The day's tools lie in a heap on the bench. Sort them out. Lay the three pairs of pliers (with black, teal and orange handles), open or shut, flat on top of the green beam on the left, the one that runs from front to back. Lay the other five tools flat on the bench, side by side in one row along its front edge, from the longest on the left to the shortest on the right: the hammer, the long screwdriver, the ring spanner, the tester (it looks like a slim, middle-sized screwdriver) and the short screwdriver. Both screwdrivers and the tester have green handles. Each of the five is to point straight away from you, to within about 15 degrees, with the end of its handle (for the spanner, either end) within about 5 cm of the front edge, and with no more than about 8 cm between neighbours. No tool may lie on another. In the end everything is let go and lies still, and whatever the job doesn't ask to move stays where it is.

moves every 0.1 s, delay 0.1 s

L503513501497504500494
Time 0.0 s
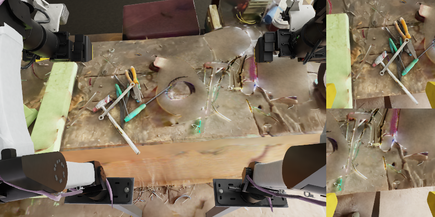C559 R568607347502589545600499497095 L432601349500586551600502497095

L505525501495508500494
L510549502490517501485
L515562505489524501488
L519570508489530502481
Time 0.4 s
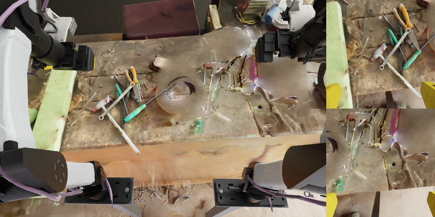C559 R568607347502589545600499497094 L433613348502591541599502489081

L521573511490532503487
L520575514490533504481
L519576515490533505487
L517572517492531505483
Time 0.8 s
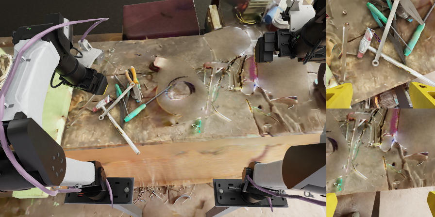C559 R568607347502589545600499497094 L438638348509597521592500461056

L514569518494529506490
L508553521498521505494
L504539523501513504500
L501519519503507502500
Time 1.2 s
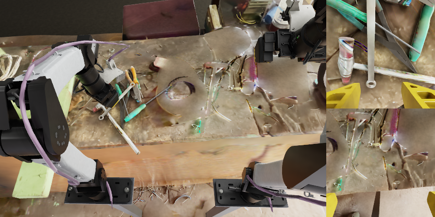C559 R568607347502589545600499497094 L443660351509599508579498439043

L501509512503504501500
L501504504501503501500
L502503500
L502504498
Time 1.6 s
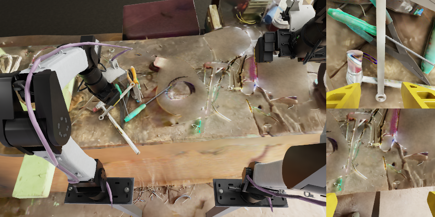C559 R568607347502589545600499497094 L442662355508599512577502436042

L502504498
L502503498
L501503498
L501502498
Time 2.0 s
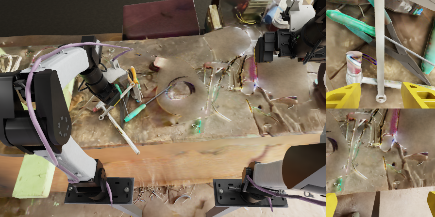C559 R568607347502589545600499497094 L443663355507599511576502435042

L500501498
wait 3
L501508499
L501515500
L502523503
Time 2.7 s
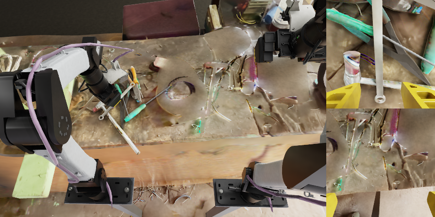C559 R568607347502589545600499497094 L443664355507599510576501435042

L502526507
L502523509
L501519510504499500500
L501510510504499500500
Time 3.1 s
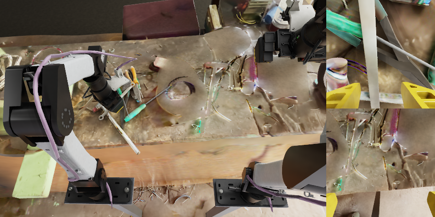C559 R568607347502589545600499497094 L444673354507600506575499434042

L500503510504499500500
L500499508503499500500
L500499506
L500499505
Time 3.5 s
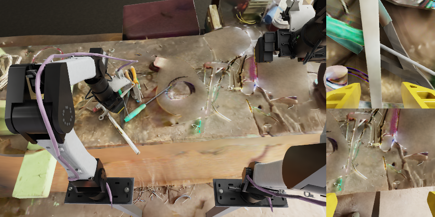C559 R568607347502589545600499497094 L444675355508599508575500434042

L500499505
L500499504
L500498503
L500498503501499500460
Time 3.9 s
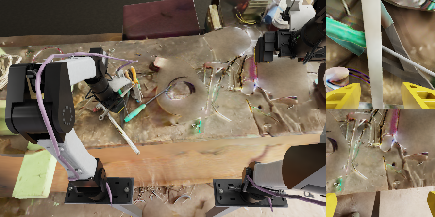C559 R568607347502589545600499497094 L444675355508599509575500434042

L500498502501499500460
L500498502501499500481
L500498502501499500482
L500498502501500500482
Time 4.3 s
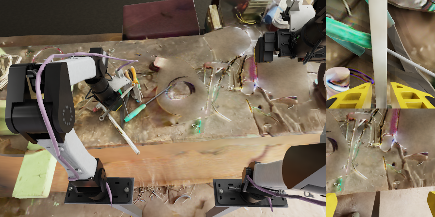C559 R568607347502589545600499497094 L444675356507599509576500435019

L500498502501500500482
L500492502
L500486502
L500478505
L500472507
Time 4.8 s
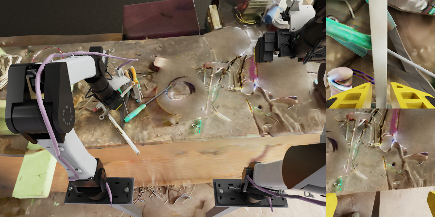C559 R568607347502589545600499497094 L444674357507599510576501435019

L500469508
L501470507
L501480500
L501490494497500499490
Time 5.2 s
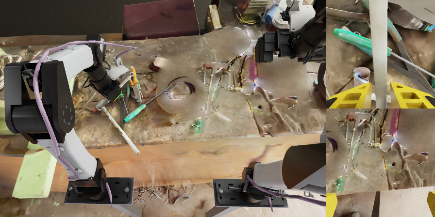C559 R568607347502589545600499497094 L444665362507599513576503435019

L500497491496500499490
L500498492
L500498495
L500498496
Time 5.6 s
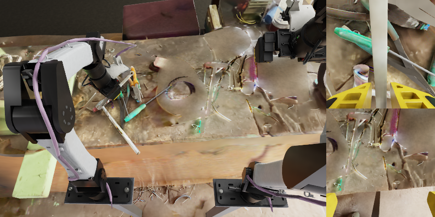C559 R568607347502589545600499497094 L444664361507599511576501435019

L500497497
L500497499
L500497500
L500497501
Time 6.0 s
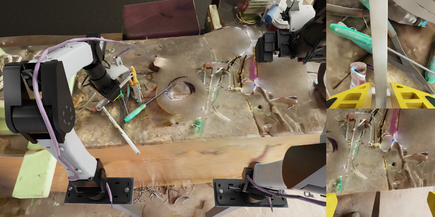C559 R568607347502589545600499497094 L444664360507599509576500435019

L501498501
L501498501
L501498501
hold
hold
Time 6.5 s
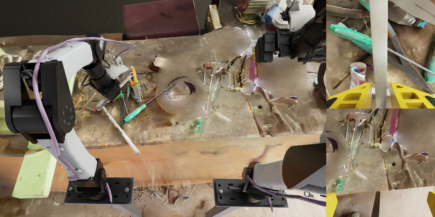C559 R568607347502589545600499497094 L444664360508599509576500435019

hold
L511495499501498501490
L522492498500495501490
L545493495499490502490
L561496493497485502490
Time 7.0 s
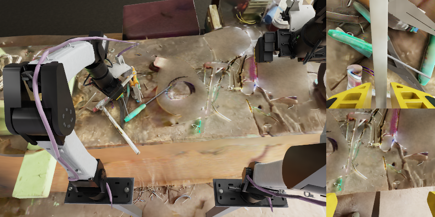C559 R568607347502589545600499497094 L449662360508599510576500435019

L571500491496479503490
L572502490496474504490
L571506491495471505490
L570512491494470506490
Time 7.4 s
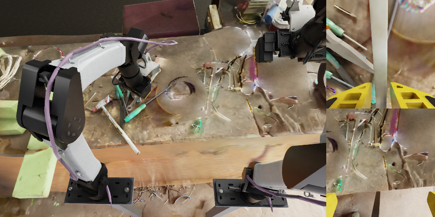C559 R568607347502589545600499497094 L475658357509599510582499443019

L568513491493469506490
L568513491494469506490
L567512491494470506490
L566513490494471507490
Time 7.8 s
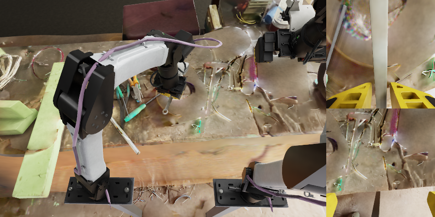C559 R568607347502589545600499497094 L503659354507600507593496462019

L561518490494472508490
L555523489494474508490
L544531489494476509490
L536537490494479509490
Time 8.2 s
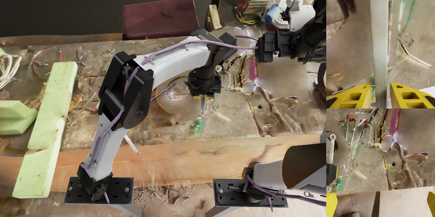C559 R568607347502589545600499497094 L528660351508600505598493483019

L522544491495483509490
L513549493496487508490
L502549494497491508490
L499546498499494506490
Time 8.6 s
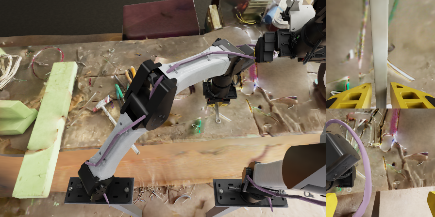C559 R568607347502589545600499497094 L538668348503600501600497497019

L498536499500496505490
L496530499500498505490
L496525499500498505490
L495524497499499506490
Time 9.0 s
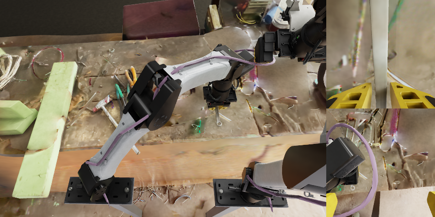C559 R568607347502589545600499497094 L539673349504600501600496500019

L493524496499499506490
L493524496499499507490
L493522496499499506519
L495514498500500505519
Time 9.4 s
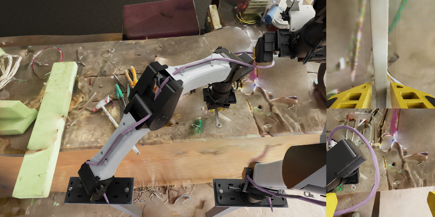C559 R568607347502589545600499497094 L539676348502600500600498501020

L496505500501500503516
L498499502
L499498502
L499498501
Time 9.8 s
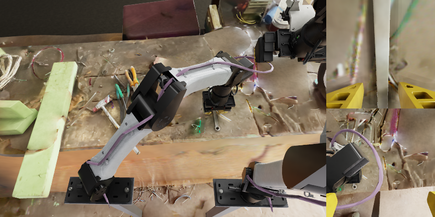C559 R568607347502589545600499497094 L538679348499600501600501501036

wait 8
L500489500
L500479500
L500469500
L501462500
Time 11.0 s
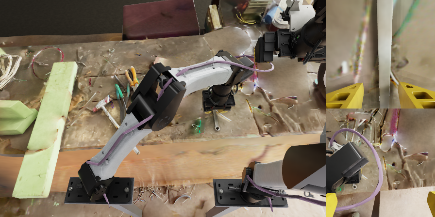C559 R568607347502589545600499497094 L538677348498600501600502501036

L482464502499498498500
L463466504499496498500
L439470508499493497500
L428470518501491493500
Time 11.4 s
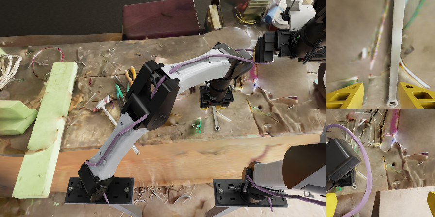C559 R568607347502589545600499497094 L531670348496600500600504503036

L426474522502491490500
L430479523503493488500
L435484521503494488505
L435486520503495489505
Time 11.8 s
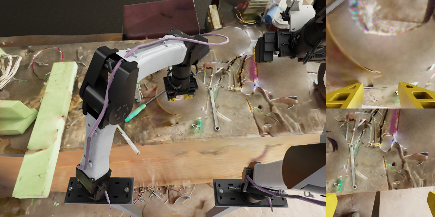C559 R568607347502589545600499497094 L502663354498600499598502518037

L435486520504496489500
L434486519504496490500
L437488519504497490500
L440491520504498490500
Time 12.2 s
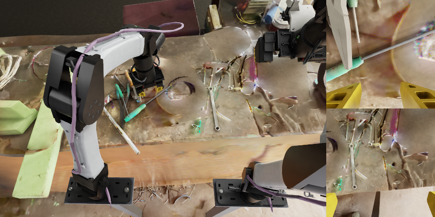C559 R568607347502589545600499497094 L476661361503600500595497530041

L464501519504501492500
L486510519503503493500
L504509513503505494500
L510508508502505494500
